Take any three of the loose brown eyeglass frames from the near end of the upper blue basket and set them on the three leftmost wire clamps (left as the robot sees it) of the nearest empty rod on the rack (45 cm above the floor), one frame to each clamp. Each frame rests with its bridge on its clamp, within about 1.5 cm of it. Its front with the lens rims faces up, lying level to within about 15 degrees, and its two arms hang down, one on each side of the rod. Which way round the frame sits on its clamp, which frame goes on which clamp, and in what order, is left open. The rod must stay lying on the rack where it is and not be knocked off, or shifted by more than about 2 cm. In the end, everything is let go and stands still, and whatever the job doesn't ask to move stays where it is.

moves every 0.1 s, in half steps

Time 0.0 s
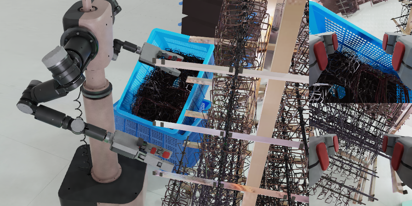C534 R516756520592537490501470404105e365704548 L539756732593537494481533408105e385705731

R497506510502496502500 L496508498492496505469
R494512521503492506500 L496508500487492509472
R492512525501490508500 L496510496485490510500
R494508521500492504500 L500502496488494505505
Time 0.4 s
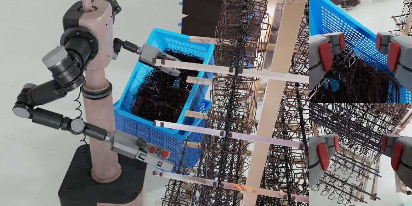C534 R516758523591540494506471404104e364703542 L538760731590542495483525405076e385706734

R494510521502492504500 L500504496489494507500e507506529
R492514523503492508500e494492438 L498506498485490510500
R493512527501490508500e497492430 L498506496485490508500
R494508521498490504500 L500504500488494505500
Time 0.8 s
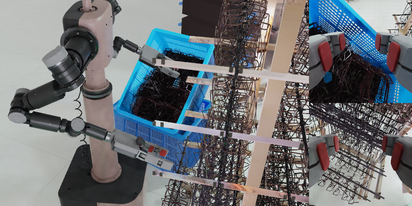C534 R514760527590544499512474404105e363702531 L536764730587549496488514402075e386707739

R494510521502490504500 L500502498488492505500e515508549
R492514521503492506500 L498506498487490507500
R492514525503490506500 L500508496487492509500
R494510519503492506500e509490447 L502504498491494507500e548504600
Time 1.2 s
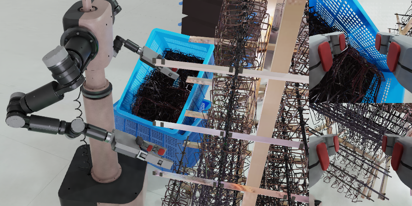C534 R513763531588548506519477405105e364701521 L534768730583555497496501400074e392708754

R494510519501492506500e511490447 L501502494492494505500
R493512527501490506500 L499504494488490505500e538508538
R491514527503490506500 L500506496486488505500
R492510521502492504500 L502500496490492505500
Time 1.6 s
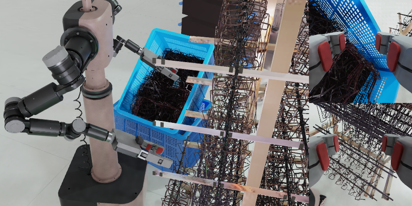C534 R512765536585551512526479406105e366699511 L533771729581559499503494400075e400710764

R494510519501492506500e518490454 L502500498490490503500e536510521
R492512523503490508500e526486441 L501504494490488505500
R491514527503490506500 L500508496488484505500
R494510519500492504500 L502502496490488503500
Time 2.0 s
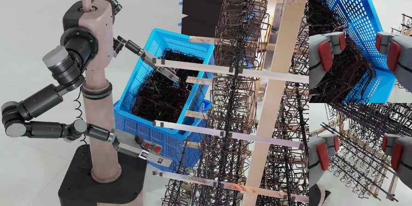C534 R510767540582554518532482407105e370697503 L532773728578563502512488402075e405713764

R494510519503492506500e524488459 L504502498492486501500
R490514525503490506500 L502506498492482501500
R491514527501490506500 L500508496490482501500
R494510517501494506500e527490465 L502504500492486501500
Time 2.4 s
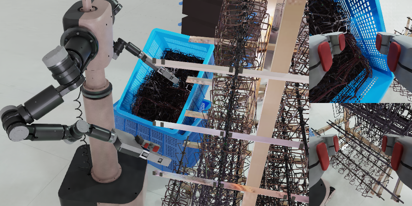C534 R509770544578558523538486408105e375695496 L531776727576565507524482405076e405717755

R494510521503492506500e529486463 L502504502494484501500
R490514525503490506500 L500506500494480501500
R490514525503488506500 L500508496494478501500
R492510519503492506500 L502504498494484501500
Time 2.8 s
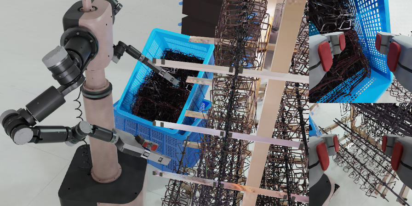C534 R508772548575560529543490411105e380693490 L529779726573567514536480409075e405719746

R492510519501492506500 L502504500496484500500
R492514523501490506500 L500508500496478500500
R490514525503490506500 L500508498494478499500
R492510519502494504500 L502504500496484498500
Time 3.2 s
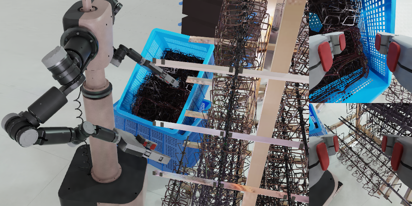C534 R507775553570562534549493413105e387691484 L528782724570568522549477416075e407721735

R494510519503492506500e538486474 L502506504496484500500
R492514523503490508500e549482467 L504508504496482500500
R490514523501490506500 L504510502496482500500
R492510517500492504500 L504506502496486498500
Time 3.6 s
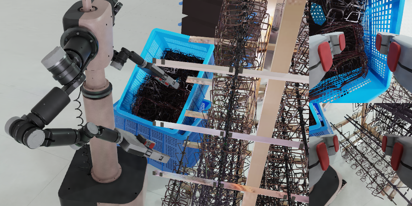C534 R506777557566565539554497416105e394690480 L528785724566570527557476422076e409722728

R492510519500492504500 L507506505498488498500
R490514523503492506500 L509512507498486498500
R492514523503490506500e542486482 L513510507496488498500
R494510517503492506500e538486482 L511506507498490500500
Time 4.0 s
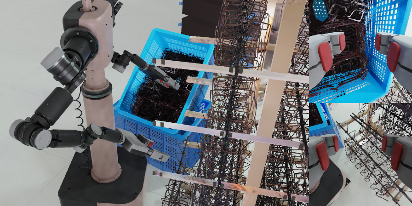C534 R504779561561566544558501419105e401688477 L529788724564571531564475427074e412722723

R493508513500494504500 L513506511500494498500
R493510515500494504500 L515506511e517508514
R493510515500492504500 L515506511498496498500e519508514
R493508515500494504500 L517504510
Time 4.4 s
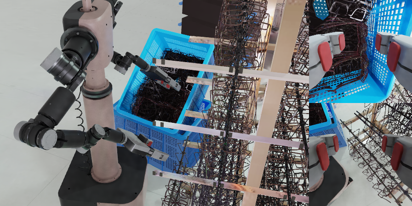C534 R503781565556567548562504422105e406687475 L530792726562571533566475429075e416723724

R493506513502494504500 L515504511
R495506511502494502500 L513504509
R496506504 L511500507
R497506506500498502500e520494494 L511498507
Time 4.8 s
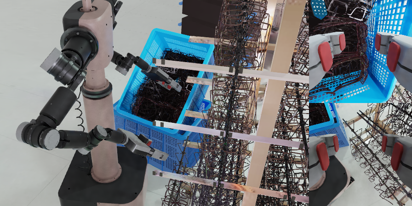C534 R503782566554568550564506423105e409687475 L532794726562571533566475429075e417724725

R495506509e525492493 L511500509
R495504509498494502500 L511500509
R495504507 L511498507
R496504504e500504502 L511498507
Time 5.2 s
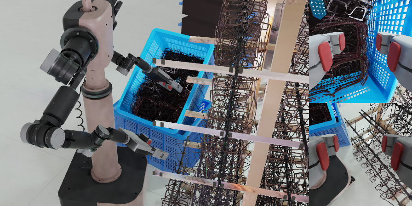C534 R503782568552568551565506425105e414685474 L533795727562571533566475429075e418724725

R495504507502498502500e498504502 L511498507
R495504507 L509498505
R496506502500498502500 L509498505
R496504504 L509496507e513504507
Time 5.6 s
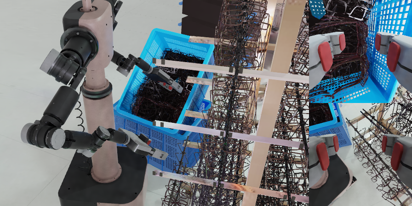C534 R502783569551568552566508425105e414686474 L534796728562571533566475430075e419724726

R496502504500496500500 L509496507
R496502504 L509496507
R496504502 L509496505
R496504502500498502500 L509496505
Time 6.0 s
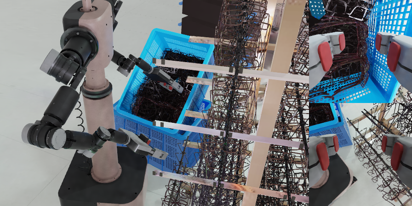C534 R502784570550568553567509426105e415686474 L534796728562571533566475429075e420725727

R496504504e514494497 L509496505
R496502504 L509496505
R496502502 L509496505
R496504502500498502500 L509496507
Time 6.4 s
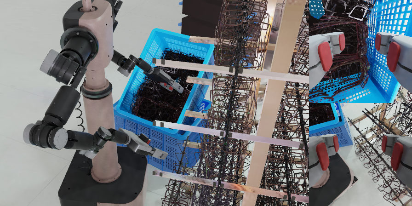C534 R502784570549568554567510426105e416685474 L535797728562571533566475429075e420725727

R494504505 L509498507
R496502502 L509496505
R496502502 L506494503
L506494503
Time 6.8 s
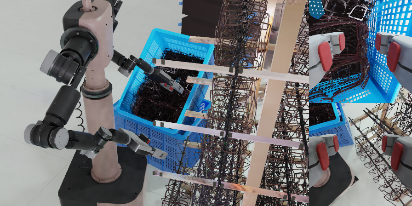C534 R501784571548569554568510427105e417685474 L535798728562571533566475429075e421725727

L506492503
L506492503
L506494503
L504496502
L502496502
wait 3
L506508503500500502460
L515518509500500502460
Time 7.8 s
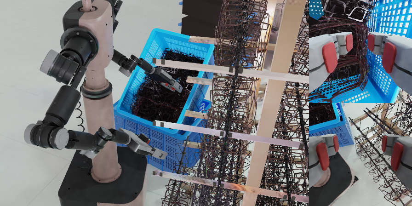C534 R501784571548569554568510427105e417685474 L537798729562571533567474430035e422725727

L519518508502500500492
L513512507
L513512507500500502509
L517516508
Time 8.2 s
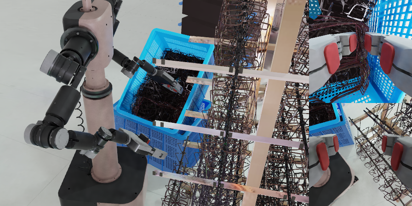C534 R501784571548569554568510427105e417685474 L540802731561572533567475430024e426725728

L519516508
L513510507500500500505
L513512507
L517518508
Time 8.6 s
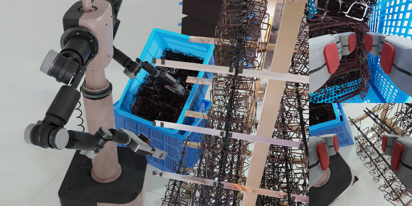C534 R501784571548569554568510427105e417685474 L543805732561572533567476430025e429726729

L517518510
L511510505502500502500
L506506503500500502505
L506506503
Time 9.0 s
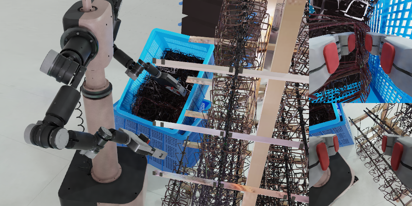C534 R501784571548569554568510427105e417685474 L546808733561572533567476430027e431726729

L507506505
L509508505
L499502506502498502505
L491498507504496504500
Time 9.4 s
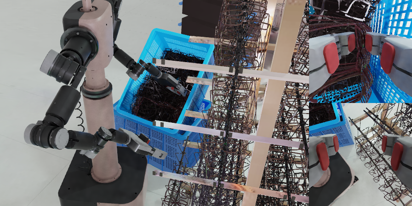C534 R501784571548569554568510427105e417685474 L546809735559572535568478430027e433726729

L488498505502496504500
L487500507502496504500
L487500509505494506500
L487500507503494506500
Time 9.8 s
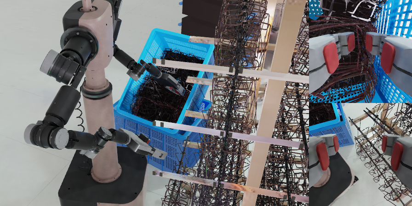C534 R501784571548569554568510427105e417685474 L543809736556573539571482432030e434726727

L489500507502494504500
L487500509505494506500
L489500509503496506500
L491502509502496504500
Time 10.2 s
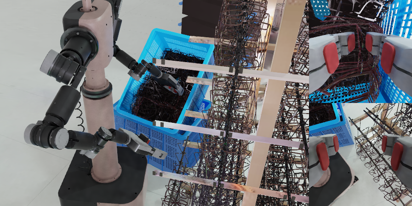C534 R501784571548569554568510427105e417685474 L540809739551575543574487435029e436725724

L495502507
L499504506502496504500
L499508508503494506500
L503506506502496504505
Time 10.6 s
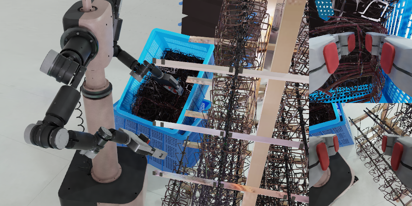C534 R501784571548569554568510427105e417685474 L540810740547575546577490437029e439725722

L502504504
L502504504502498502500
L502504504502496502500e523498506
L502504504e523500508
